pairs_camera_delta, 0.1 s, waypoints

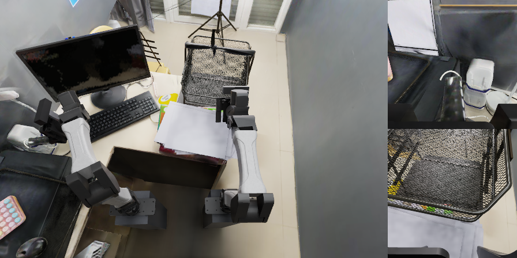R 148 -55 892, -2 -34 94, 100 -1 2, 74. L -550 36 818, -92 33 22, -17 -83 53, 35. Camera 984, 1 -46 -89

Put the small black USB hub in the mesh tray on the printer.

R: position x=+0 y=+0 z=+0 rotation rx=-0.1 ry=+0.0 rz=+0.0 | L: position x=-7 y=+39 z=-43 rotation rx=-0.1 ry=-2.0 rz=-2.4 grip=-35
